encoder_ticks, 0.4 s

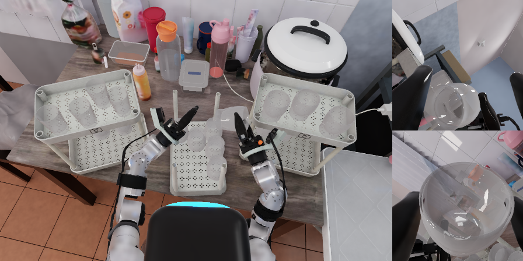R joints -35 -13 -25 -20 93 47 -32, 384 -130 313, 92 33 19, 34 -46 -82, 68. L joints -49 15 1 23 -90 34 -24, 406 2 323, 54 -71 45, -60 5 80, 66. Camera -4 6 907, 51 -1 -86, 1 -100 2
1655,1896,1762,1822,3103,2580,1689,68,1494,2215,2054,2314,1026,2434,1776,66

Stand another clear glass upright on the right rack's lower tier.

1824,1852,1715,1710,3024,2646,1707,56,1350,2260,1957,2448,1187,2521,1739,66
